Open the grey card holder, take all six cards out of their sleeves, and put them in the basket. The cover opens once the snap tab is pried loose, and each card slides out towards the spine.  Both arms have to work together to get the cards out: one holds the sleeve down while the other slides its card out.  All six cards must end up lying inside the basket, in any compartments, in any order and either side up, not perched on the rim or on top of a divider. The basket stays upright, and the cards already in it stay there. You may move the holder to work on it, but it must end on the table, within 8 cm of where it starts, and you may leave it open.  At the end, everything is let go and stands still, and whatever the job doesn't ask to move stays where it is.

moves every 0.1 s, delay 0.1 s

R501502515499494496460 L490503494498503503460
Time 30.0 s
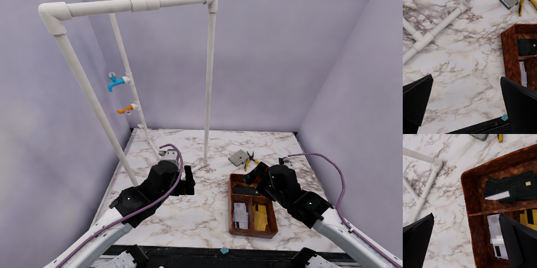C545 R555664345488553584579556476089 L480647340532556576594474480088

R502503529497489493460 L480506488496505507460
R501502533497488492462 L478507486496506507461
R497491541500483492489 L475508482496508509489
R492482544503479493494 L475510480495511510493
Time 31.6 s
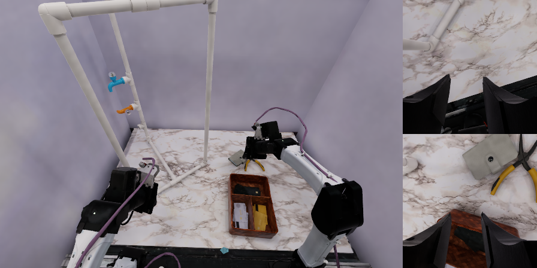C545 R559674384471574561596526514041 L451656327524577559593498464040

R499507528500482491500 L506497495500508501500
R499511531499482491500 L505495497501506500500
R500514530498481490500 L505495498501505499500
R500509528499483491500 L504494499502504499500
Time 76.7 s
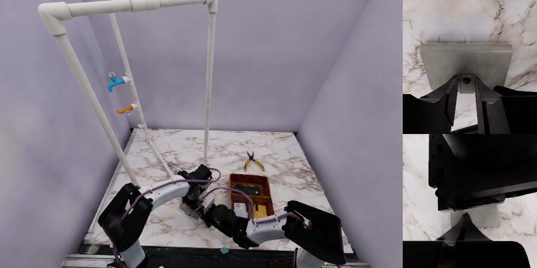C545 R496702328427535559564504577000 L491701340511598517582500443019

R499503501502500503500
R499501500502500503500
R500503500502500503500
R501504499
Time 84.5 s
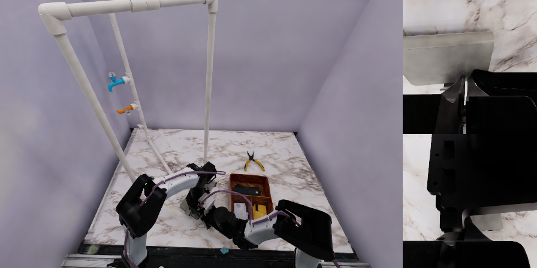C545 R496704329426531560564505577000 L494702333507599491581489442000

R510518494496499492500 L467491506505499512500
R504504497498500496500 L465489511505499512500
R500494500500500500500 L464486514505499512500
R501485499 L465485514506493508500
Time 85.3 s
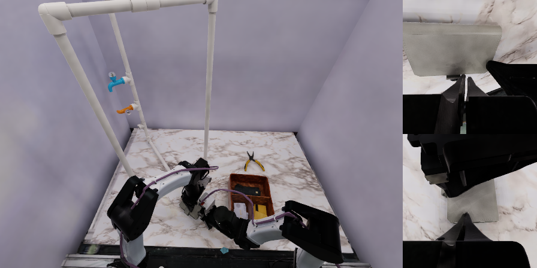C545 R498703328428536559564503577000 L490698335515599492586483452000

R507469488497500499500 L467493504506473498500
R509474483495500497500 L470494505506472497500
R510480479494500496500 L471495505506472497500
R504485484495500498500 L472495506506471496500
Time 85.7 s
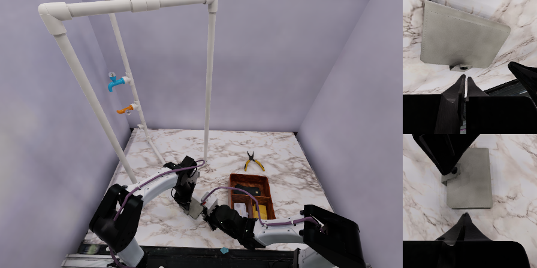C545 R502700324430543557564502577000 L484696335527596498593474473000

R500487491497501500500 L472495506506471496500
R495483498499501504500 L473498504506470496500
R490478500501501507500 L475501501505470496500
R487474501501501509500 L476503499505470495500
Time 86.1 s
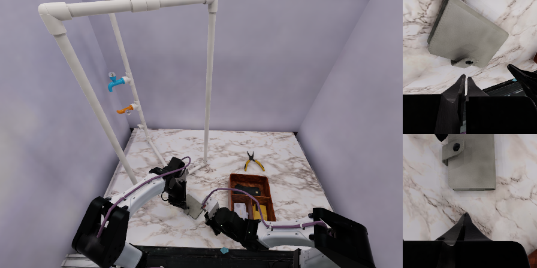C545 R507703320434552554563500577000 L480694334538592507592462495000

R486473502502501510500 L476505499504470495500
R487474502502501509500 L476506500505469495500
R488479503502501508500 L477506501505469495500
R492487503501501505500 L478508502505468495500
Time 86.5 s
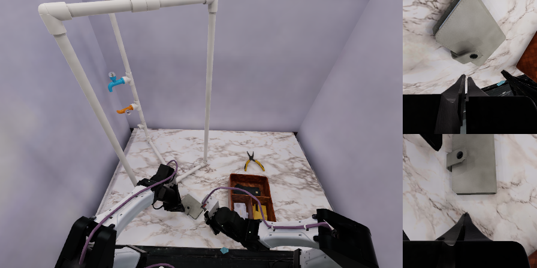C545 R505699320432548555564503577000 L477695331547587518585450517000

R496495502 L480509504504468494500
R498498501 L481511506504467494500
L482513508504467494500
L483514509504466494500
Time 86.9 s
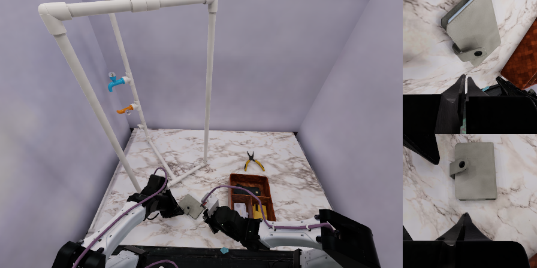C545 R503697321431546555564504577000 L476696327552580530572440535000

L483514511504466494500
L482514513504465494500
L481514514505464495500
L480512516504470499500
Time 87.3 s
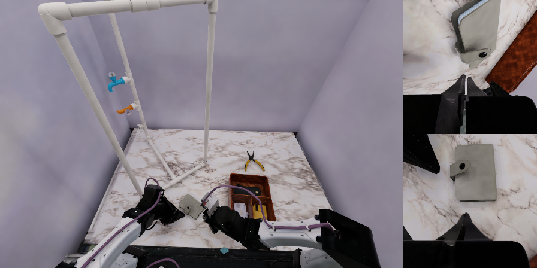C545 R503696321430545556564504577000 L476700325555573541553432550000

L480509516504476503500
L479507518504481507500
L478509516504485509500
L478512512503487510500
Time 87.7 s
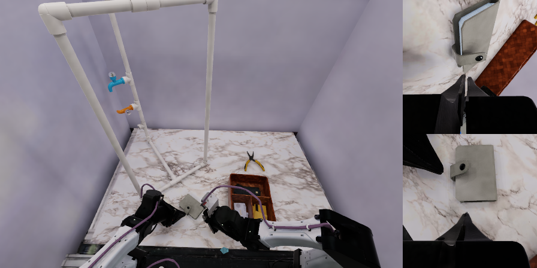C545 R503696321430545556564505577000 L477699325554568548541428556000

L477513511503488510500
L478513510502489510500
L481510509502490509500
L484506510503491508500
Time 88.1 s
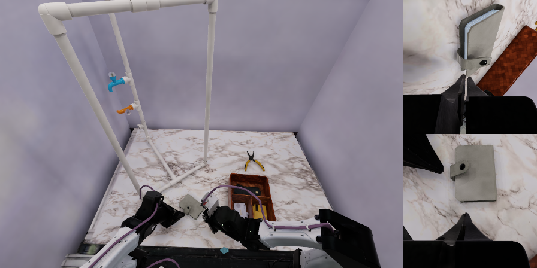C545 R503696321430545556564505577000 L475701325551570550540429558000

L487504509503493507500
L490503506502495505500
L493502504501497503500
L496501502
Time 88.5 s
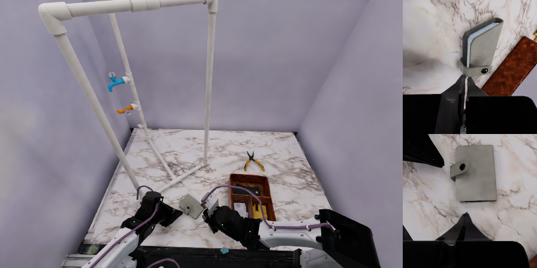C545 R503696321430545556564505577000 L473702327545571555541429558000

hold
hold
hold
hold
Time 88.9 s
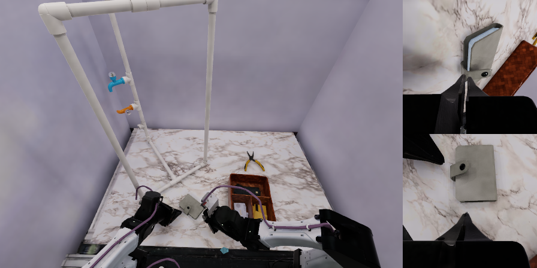C545 R503696321430545556564505577000 L472702327543571556540430559000

hold
R491501511500502500500
R481500523500504500500
R482500523500504500500
R482502526500505500500
R486503526500505499500
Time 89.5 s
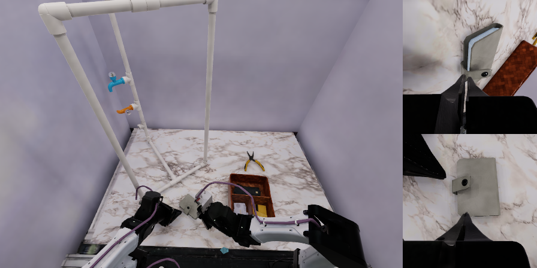C545 R497696325431545557565505576000 L472702327543571556540430559000

R487504524500504499500
R488506522500503499500
R493508519
R493508517
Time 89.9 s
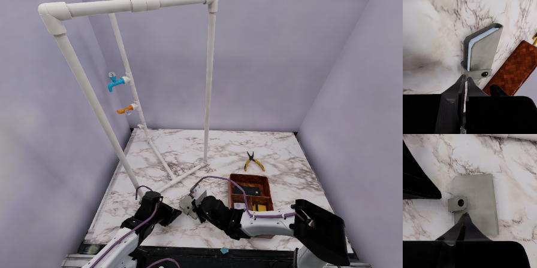C545 R491696331433545559567505574000 L472702327543571556540430559000

R493506515
R495505512
R496505510
R497507509
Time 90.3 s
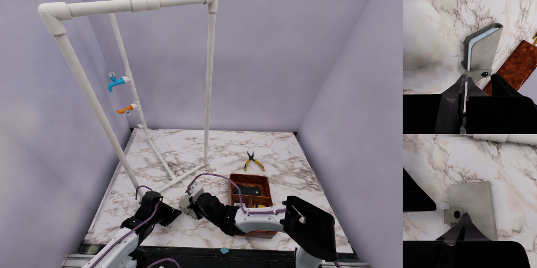C545 R489698335434545560569505572000 L472702327543571556541430558000

R497508509
R496508509
R497505508
R498502507
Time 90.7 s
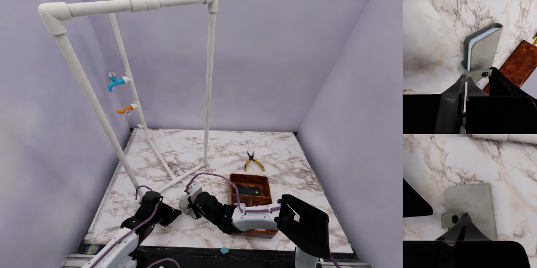C545 R488701336434546560569504572000 L472702327543571556541430558000

R499500505
R500499505
R500500504
R501501502
